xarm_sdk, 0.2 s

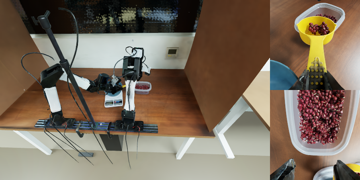R 394 -299 155, 1 0 -100, -100 4 -1, 43. L 280 -161 138, 50 -71 -49, -82 -57 -1, 18. Camera -454 -335 817, 72 6 -69, 6 -100 -2
right.set_servo_cartesian([393.6, -299.4, 154.7, -179.5, 0.1, -92.4])
right.set_gripper_position(379)
left.set_servo_cartesian([279.9, -161.0, 138.0, -178.8, -60.9, -56.2])
left.set_gripper_position(164)

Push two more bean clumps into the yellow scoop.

right.set_servo_cartesian([388.5, -288.4, 111.7, -181.1, 6.7, -92.0])
right.set_gripper_position(369)
left.set_servo_cartesian([260.2, -146.2, 140.5, -179.5, -61.4, -56.6])
left.set_gripper_position(26)
